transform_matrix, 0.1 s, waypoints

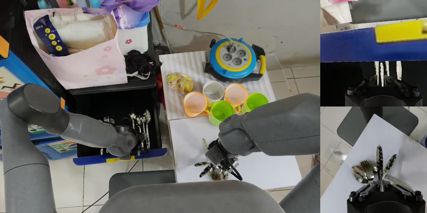R 230 -225 67, -7 -2 -100, 79 61 -7, 10. L 397 53 -165, 27 -23 -94, 8 97 -21, 18. Camera 102 -17 976, 36 -2 -93, -6 -100 0
right matrix: -0.612 0.788 -0.069 0.230 0.790 0.613 -0.019 -0.225 0.028 -0.066 -0.997 0.067; gripper: 0.010
left matrix: -0.959 0.081 0.271 0.397 0.017 0.973 -0.229 0.053 -0.282 -0.215 -0.935 -0.165; gripper: 0.018

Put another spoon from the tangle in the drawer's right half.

right matrix: -0.658 0.750 -0.061 0.236 0.752 0.658 -0.019 -0.217 0.026 -0.058 -0.998 0.067; gripper: 0.000
left matrix: -0.960 0.083 0.267 0.397 0.021 0.974 -0.226 0.053 -0.279 -0.211 -0.937 -0.164; gripper: 0.019
